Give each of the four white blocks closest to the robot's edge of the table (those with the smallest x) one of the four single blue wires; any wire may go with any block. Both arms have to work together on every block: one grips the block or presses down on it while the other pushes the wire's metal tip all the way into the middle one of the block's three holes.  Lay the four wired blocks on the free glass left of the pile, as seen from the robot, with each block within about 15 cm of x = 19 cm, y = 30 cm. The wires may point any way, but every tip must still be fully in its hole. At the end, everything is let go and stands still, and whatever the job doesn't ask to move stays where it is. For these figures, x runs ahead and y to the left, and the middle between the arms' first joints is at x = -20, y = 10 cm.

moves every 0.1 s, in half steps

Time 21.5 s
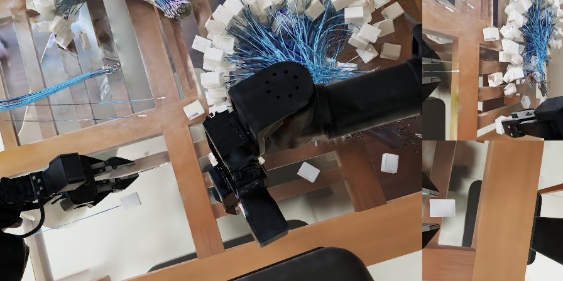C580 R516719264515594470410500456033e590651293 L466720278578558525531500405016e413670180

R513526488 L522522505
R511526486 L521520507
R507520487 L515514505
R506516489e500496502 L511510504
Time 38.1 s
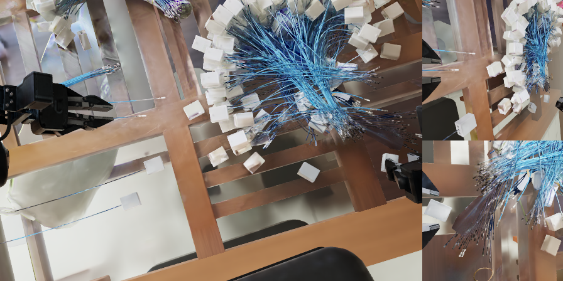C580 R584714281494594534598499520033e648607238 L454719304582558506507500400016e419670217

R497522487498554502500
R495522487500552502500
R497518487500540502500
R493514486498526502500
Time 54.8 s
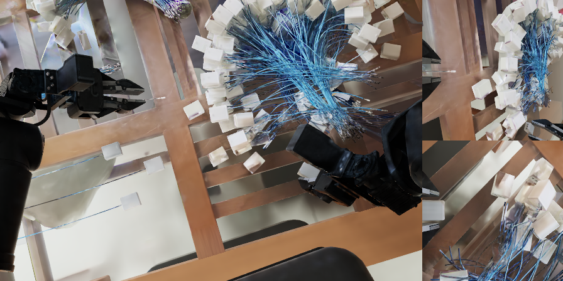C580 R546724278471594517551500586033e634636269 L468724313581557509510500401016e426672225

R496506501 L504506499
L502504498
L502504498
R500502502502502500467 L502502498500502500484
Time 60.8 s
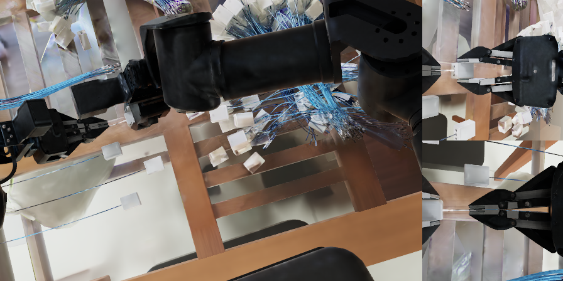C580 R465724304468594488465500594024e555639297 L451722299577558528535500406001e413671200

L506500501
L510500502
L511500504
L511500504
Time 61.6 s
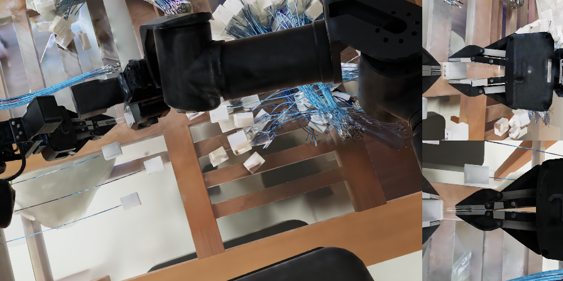C580 R465724304468594488465500594024e555639297 L455722300577558528535500406001e415672201

hold
hold
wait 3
R498500500500498500514
R498500500500498500510
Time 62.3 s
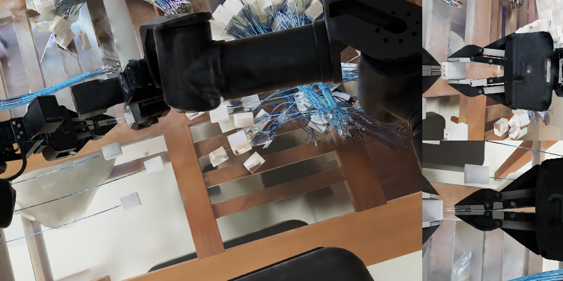C580 R465725304468594488465500594028e555639297 L455722300577558528535500406001e415672201

R500500500500500500508
hold
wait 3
R498488502 L502500500
R498478502 L502500500500500498500
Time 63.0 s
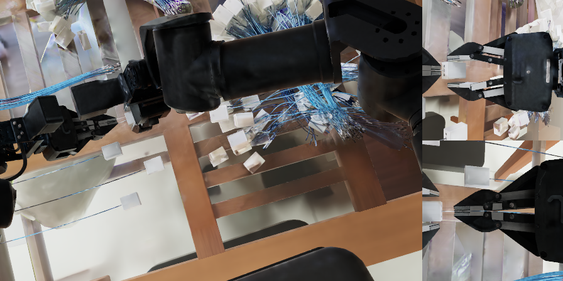C580 R465724304468594487465501594033e555639297 L455722300577557528535500406001e415672201

R500466502 L502500502
R499460504 L502502502500500498500
R507466508 L503500503
R516472510 L502500500502500498500
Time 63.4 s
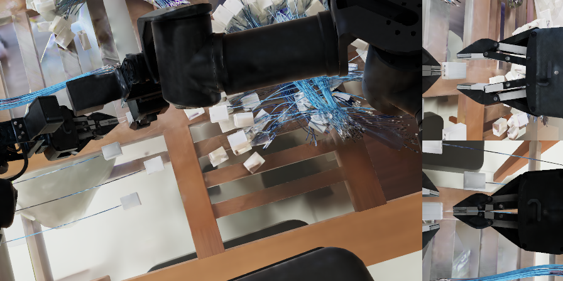C580 R466718304468594487464500593033e557636299 L456722300578556528534500406001e415672201

R530472514
R536466516 L500500500
R539462518e543488511 L500498502500498498514
R539460518e543488509 L500498502500498498512
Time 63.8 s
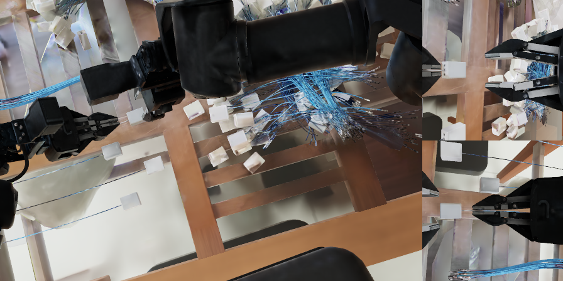C580 R473711307468594487464500593033e563633301 L456722300578556529535500406006e415672201

R530468514 L500492502500500500509
R524476511 L500484502
R513486507 L498474502
R505494503 L492472498
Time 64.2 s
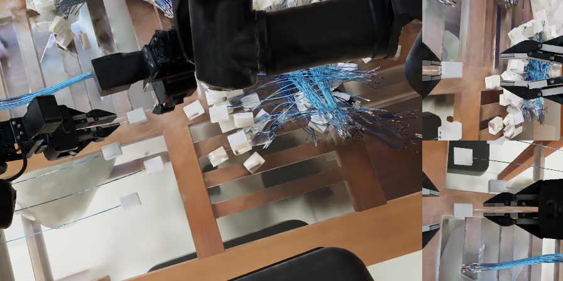C580 R476707308468594488465500594033e568631302 L456720300578556529535500406011e414671200

L477462493
L466452489
L464456488
L471466490
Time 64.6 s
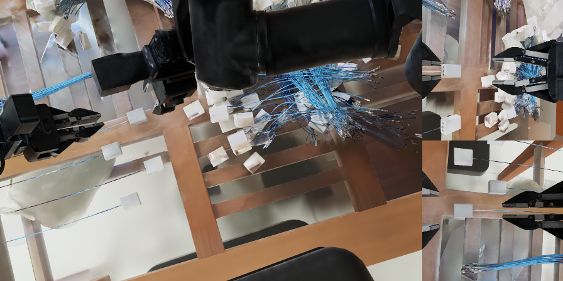C580 R477707308468594488465500594033e568631302 L450711298578556529535500406011e410668198

L485482493
L495494497
hold
hold
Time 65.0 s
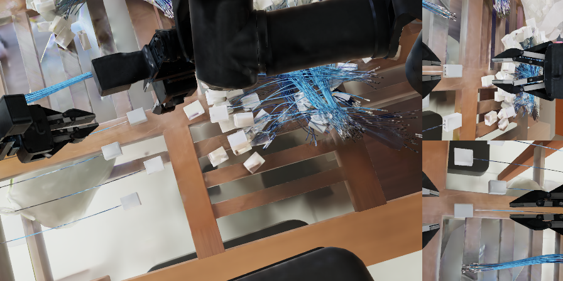C580 R477707308468594488465500594033e568631302 L449710298578556529535500406011e410667197

hold
hold
hold
hold
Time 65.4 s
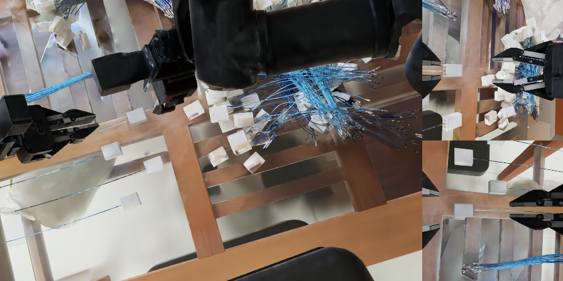C580 R477707308468594488465500594033e568631302 L449710298578556529535500406011e410667197

hold
hold
hold
hold
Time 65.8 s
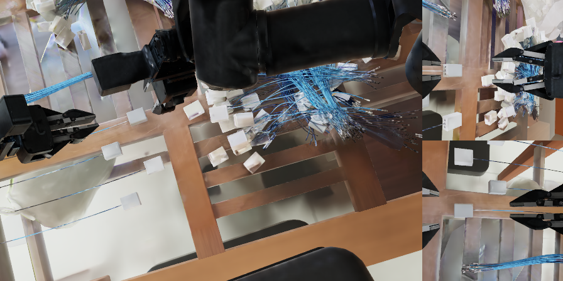C580 R477707308468594487465500594033e568631302 L449710298578556529535500406011e409667197

hold
hold
hold
hold
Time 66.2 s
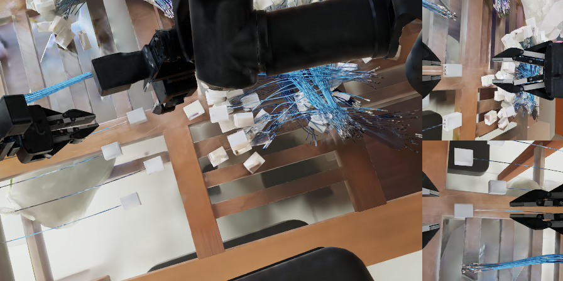C580 R477707308468594487465500594033e568631302 L449710298578556529535500406011e409667197

done
